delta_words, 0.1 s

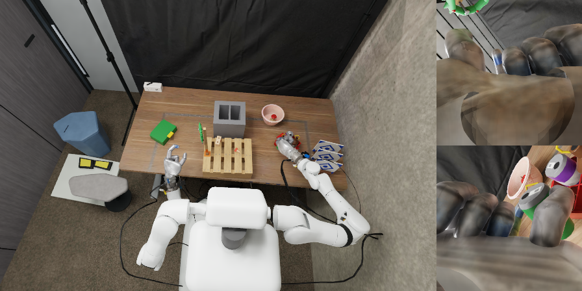R 427 1232 704, 42 40 81, 82 22 -54, 46, tips -51 -142 220, -55 -209 221, -19 -163 136, 2 -167 131, 22 -172 125. L -187 1079 553, 71 -32 63, -70 -16 70, 41, tips -44 137 216, -46 199 218, -11 152 137, 10 155 132, 31 158 127. Camera 1379, 0 88 48, 100 -1 0

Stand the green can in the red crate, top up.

R right 19 up 6 near 3 tipaway 5 ccw 5 tipright 6 close 46 L right 0 tipaway 0 open 2t500500500i500500500
